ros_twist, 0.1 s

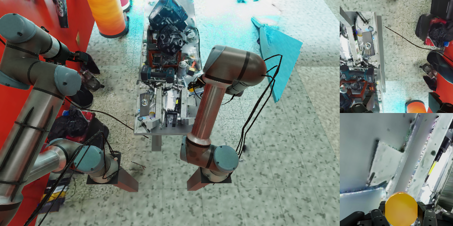R 615 -228 100, 15 46 -87, -30 86 41, 54. L 376 364 616, 46 0 -89, -1 100 -1, 87. Camera -189 -34 1203, 47 -2 -88, -1 -100 2

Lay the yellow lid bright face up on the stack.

right_twist: {linear: {x: -0.001, y: 0.062, z: 0.061}, angular: {x: 0.64, y: -0.06, z: -0.34}}
right_gripper: {position: 0.013}
left_twist: {linear: {x: 0.000, y: 0.000, z: 0.000}, angular: {x: 0.00, y: 0.00, z: 0.00}}
left_gripper: {position: 0.087}
